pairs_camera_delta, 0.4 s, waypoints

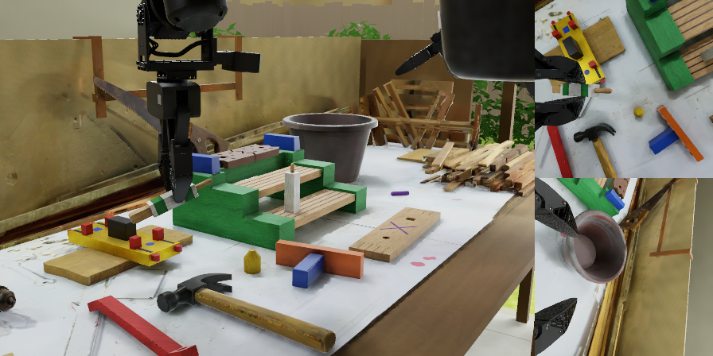R 311 -253 1470, -79 51 33, 25 -22 94, 92. L -135 22 882, -1 97 25, 45 23 -86, 20. Camera 351, 0 -97 -23

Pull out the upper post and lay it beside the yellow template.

L: position x=+1 y=+57 z=-23 rotation rx=-5.6 ry=+1.3 rz=+10.0 grip=-16
